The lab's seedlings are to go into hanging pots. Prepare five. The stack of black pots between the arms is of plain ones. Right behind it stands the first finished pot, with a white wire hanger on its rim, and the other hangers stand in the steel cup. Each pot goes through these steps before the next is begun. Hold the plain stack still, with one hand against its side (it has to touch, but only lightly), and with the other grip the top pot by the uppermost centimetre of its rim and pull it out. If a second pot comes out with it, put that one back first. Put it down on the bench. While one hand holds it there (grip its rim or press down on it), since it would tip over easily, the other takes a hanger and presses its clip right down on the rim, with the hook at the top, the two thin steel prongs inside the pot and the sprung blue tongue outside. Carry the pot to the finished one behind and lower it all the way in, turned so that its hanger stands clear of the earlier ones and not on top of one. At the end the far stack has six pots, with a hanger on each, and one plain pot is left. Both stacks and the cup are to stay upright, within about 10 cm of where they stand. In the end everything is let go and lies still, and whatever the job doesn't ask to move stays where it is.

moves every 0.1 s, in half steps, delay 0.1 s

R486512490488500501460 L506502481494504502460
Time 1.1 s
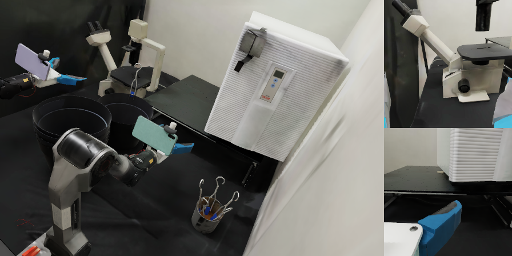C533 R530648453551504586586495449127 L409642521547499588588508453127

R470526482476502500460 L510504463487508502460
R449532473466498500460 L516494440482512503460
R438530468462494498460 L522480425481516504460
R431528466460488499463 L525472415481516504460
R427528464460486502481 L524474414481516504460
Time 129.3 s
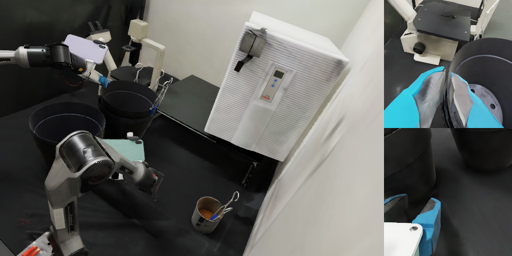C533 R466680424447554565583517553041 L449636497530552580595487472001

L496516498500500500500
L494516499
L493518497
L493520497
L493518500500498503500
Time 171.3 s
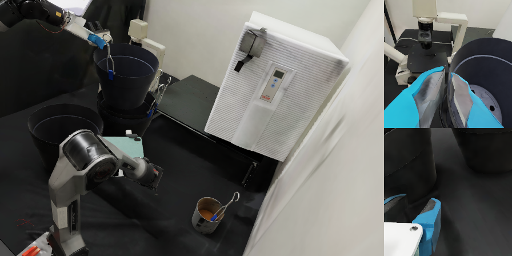C533 R464681425445556562581519556042 L445595495553541574584488447002

L505428507517500483499
L500426507517500483499
L499426508514500482499
L496424508514500482499
L496424508514500482499
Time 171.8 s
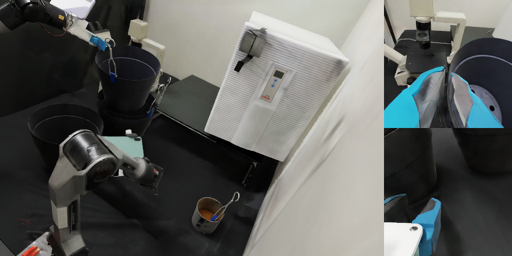C533 R464680425444556562581519556042 L447596495553541575584489447002

L495428506516500484499
L496436505514502485499
L495448503511502487499
L494466502504500492499
L495488503
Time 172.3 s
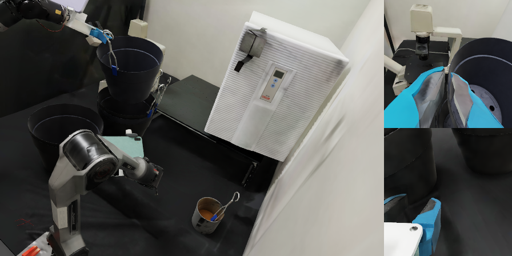C533 R464680425444555562581518556042 L447587495556532576583486445002

hold
L502516503
L504518502
L504514499
L504508499
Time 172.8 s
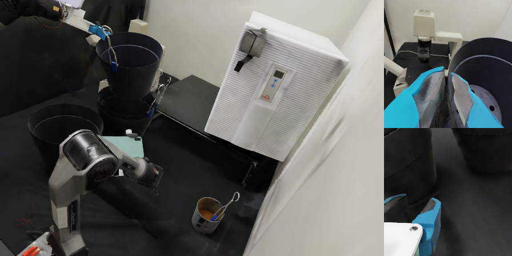C533 R464680425444555562581519556042 L446586496556531577583485446002

L503502498
L502496499
L499496498
L500496497
hold
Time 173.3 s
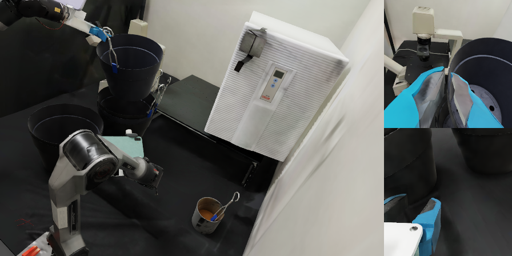C533 R464680425444555562581519556042 L447587496555532577583485446002

hold
L502516499497500502499
L503534500492498503499
L506554505489498505499
L507562510486496505499
L505564514486496505499
L507568517485496506499
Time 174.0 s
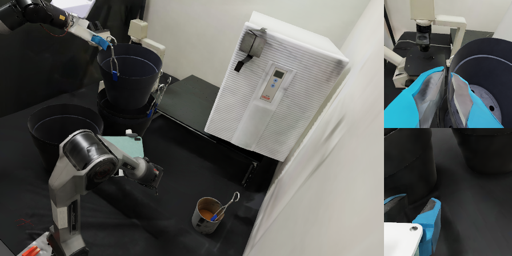C533 R464680425444556562581519556042 L448596496553539575584486448002

L514572522485496506499
L519572526486496505499
L513574528486494505499
L507574527489494505499
L504572517494494502499
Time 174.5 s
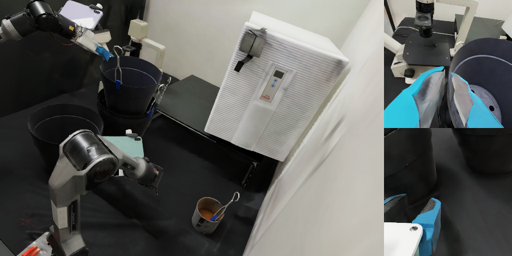C533 R464680425444556562581519556042 L449609500549548573586486451002

L506572505
L503566500
L502552499504498495499
L502522499505498494499
L503516498505500494499
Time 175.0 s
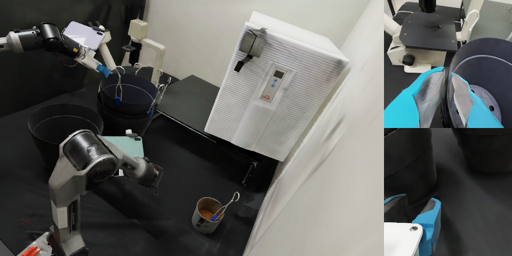C533 R464680425444556562581519556042 L450628501546552572588486454002

L503516498504500495499
L503520498
L502516499
L499512498
L498510497
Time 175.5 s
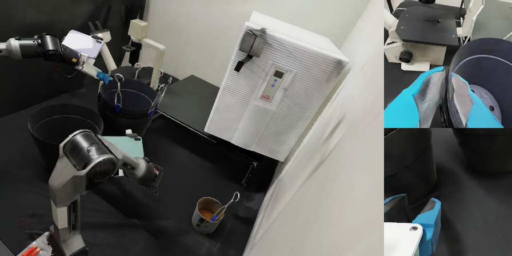C533 R464680425444556562581519556042 L451633501547551572587485454002

L496514498501500502499
L496518498
L496520498
L495522496499500506499
L496520498
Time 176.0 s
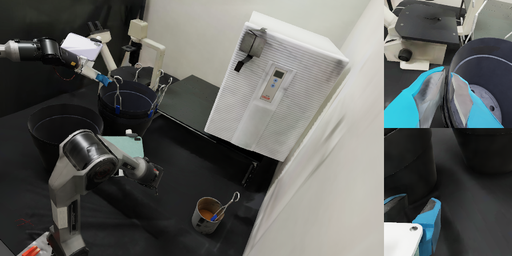C533 R464680425444556562581519556042 L450636501547550573587483454002

L496516498
L496516498
L496516498
L496516498
L496516498
L496514498
L496512498
L496512498
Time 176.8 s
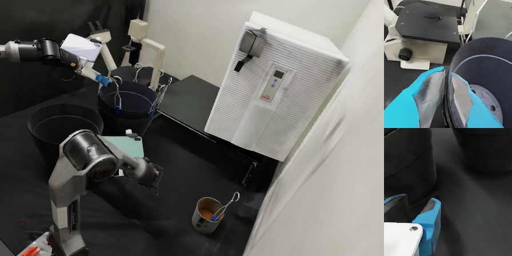C533 R464680425444556562581519556042 L450636501547550573588484455002

L499510498
L499508498
L499504498
L499506498
L499504498
L500504500
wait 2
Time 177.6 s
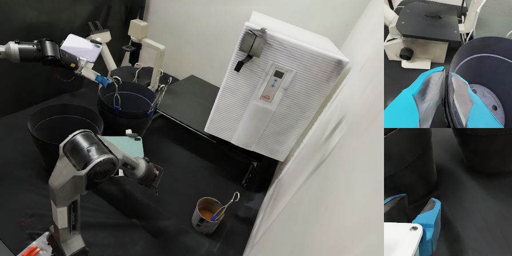C533 R464680425444556562581519556042 L450637501546550573588485454002

L500502500500500500533
L502502499500500500533
L501500502499498498522
L501492504499498496505
L499488506
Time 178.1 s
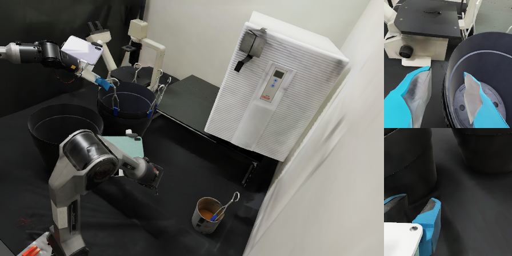C533 R464680425444556562581519556042 L450639500546552572588487454033

L501486504
L501488504
L504470502503502493500
L508454501503506493500
L504442495504512492500
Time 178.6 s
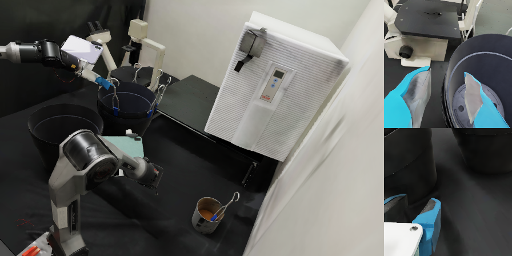C533 R464680425444556562581519556042 L450638500547551572588485454034

L495438486504516492500
L479452474504518495500
L468460462504520495500
L457482450502522496500
L451498442500522497500
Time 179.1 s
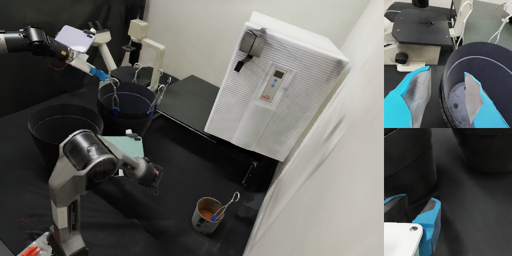C533 R464680425444556562581519556042 L447629496556549567582482445034

L449510438500522497500
L449514438500520497500
L450518437503518498500
L450520437503516498500
L449522438503514498500
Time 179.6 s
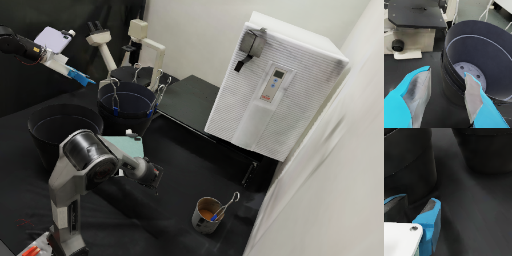C533 R464680425444556562581519556042 L435633484565549558573480435034

L451524439503512498500
L451526439503512498500
L454526442503510498500
L468516459503508498500
L473512465505506497500
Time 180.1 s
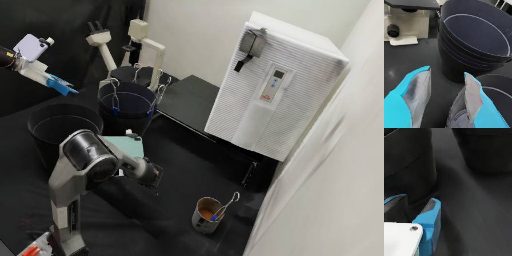C533 R464680425444556562581519556042 L425639471570549552568480429034

L475512469505506497500
L475514469503506498500
L479510474
L486506480
L486508483
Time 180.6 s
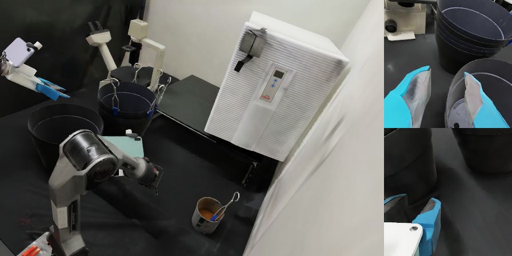C533 R464680425444556562581519556042 L420642465572547551565480427034

L487510485503502500500
L484510484
L486510483
L485510486
L487510485
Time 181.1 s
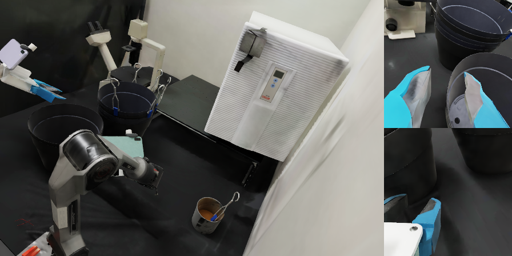C533 R464680425444556562581519556042 L417643463572547551564481426034

L489510488502502499500
L493508490
L497504492
L499502496
hold
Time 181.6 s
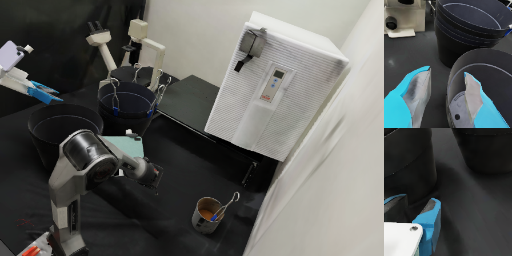C533 R464680425444556562581519556042 L416644461573546550564480426034

hold
hold
hold
hold
hold
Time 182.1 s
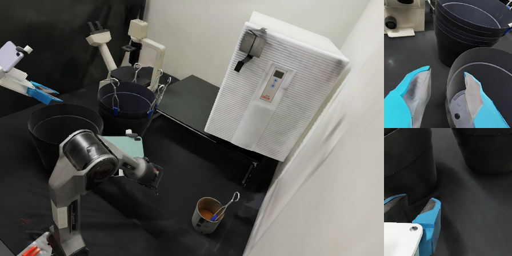C533 R464680425444556562581519556042 L416644461573546550564481425034

hold
R491500504 L498502501
R483500507 L498508501
R483500507 L498508501
R487502509 L500512500
R490500510 L500512500
R490500510 L501516502
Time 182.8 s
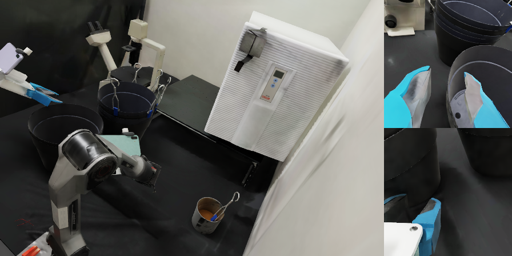C533 R461681426443556560579519558042 L415646461573546550564481425034

R494498509 L501510502
R494498509 L501510502
R494498509 L501510502
R496500508 L500508500
R496498505 L500504500
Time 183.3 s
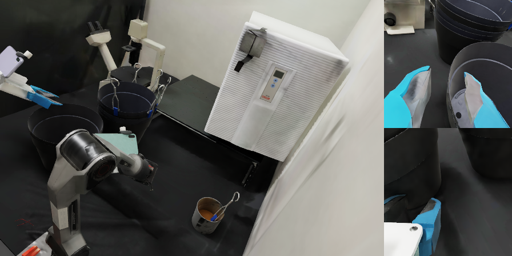C533 R459681427443556560580519558042 L415649461573546550564481425034

R498498504
R500498503
hold
hold
hold
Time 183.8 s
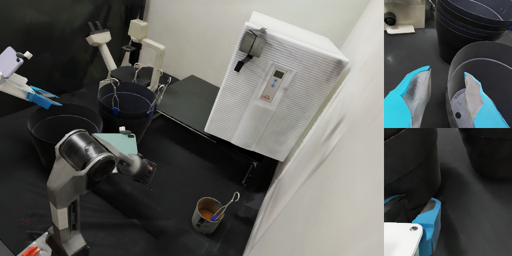C533 R458681427444556561580519557042 L415649461573546550564481425034

hold
hold
hold
hold
L498500501500500500466
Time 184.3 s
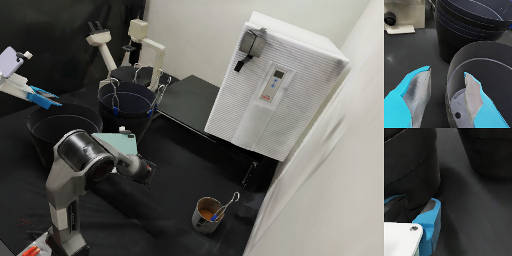C533 R458681427444556561581519556042 L415649461573546550564481425034

L497500502500500500466
L497502502500500500481
hold
R500500500 L498498497
R498500501 L499492496
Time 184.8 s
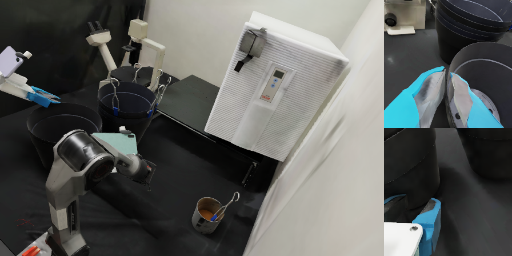C533 R458681427444556562581519556042 L415649461573545551564481425001

R497500502 L501476494
L501460494
R498500501 L504434495
L502416496
L502434499
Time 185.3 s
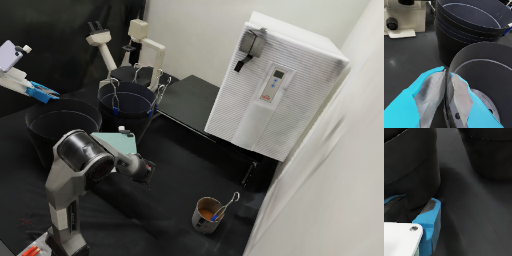C533 R458681427444556561580519556042 L415642461573545551564482425001

L502438499
R498502501 L503438498
L503428498
L503418500
R498500501 L501424502
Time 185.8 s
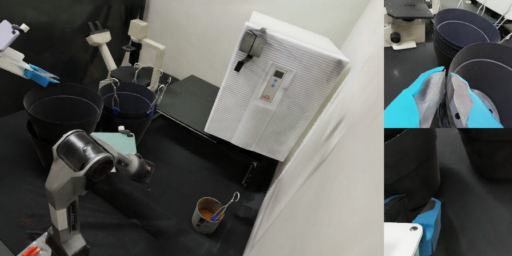C533 R457681428444556562581519556042 L415625460573545551564482425001

L501434502
L503454500
L503464500
L501470502
L502474503
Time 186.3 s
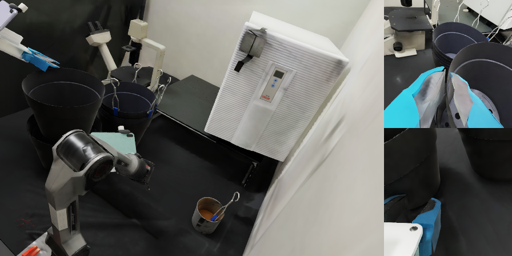C533 R457681428444556562581519556042 L415613460573545551564482425001

L502476503
L504480502
L504484502
L503484505
L503484505
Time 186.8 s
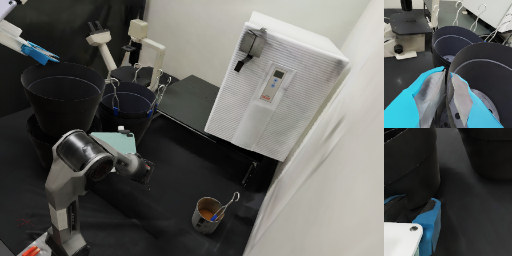C533 R457681428444556561581519556042 L415607460573545551564482425001

L503486505
L503492505
L503498505
L503502505
L503502505
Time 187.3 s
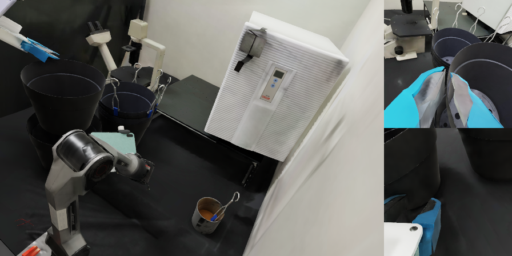C533 R457681428444556561581519556042 L415605460573545551564482425001

L502500503
hold
hold
hold
hold
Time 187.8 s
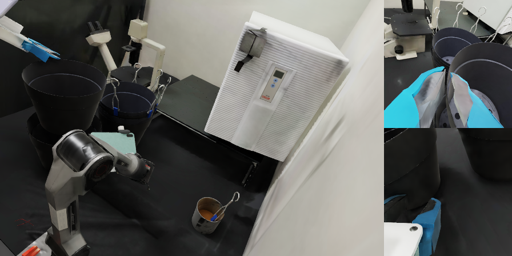C533 R457681428444556561581519556042 L415605461573546551564481426001

hold
R516498491496506501500 L490494503493494497500
R532496479491514501500 L477488506488490494500
R557492474486524500500 L457478523489482491500
R574494469483530500500 L444472538491476491500
R581492469480534500500 L441472548497474492500
R585490471482536498500 L440474553499474496500
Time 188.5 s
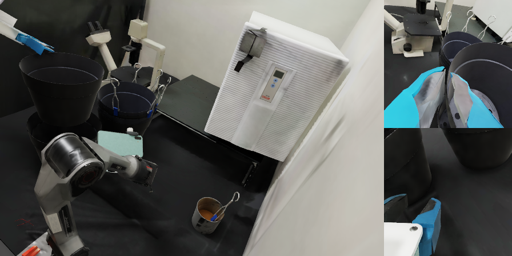C533 R466678425453560565588523542042 L408601465569546557571475434001

R560494481488524497500 L462486537500484497500
R564494483488524497500 L462490537500484497500
R576492482487530495500 L455492544502482499500
R594488480484538494500 L448492554503478498500
R598488479484540494500 L444494560503476498500
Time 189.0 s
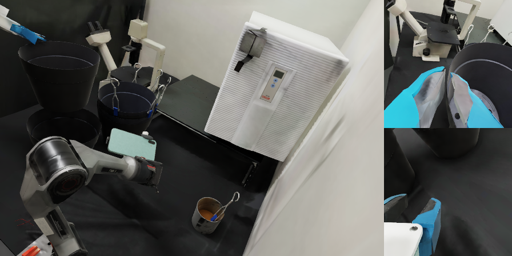C533 R479676421467566568594526521042 L397599475560544567580474446001

R600488478484542494500 L447496563504476495500
R600486478484542494500 L446500566504476495500
R601486477485542493500 L447506567503476493500
R601486477485542493500 L449512566503478493500
R602486474485542493500 L449518566503478493500
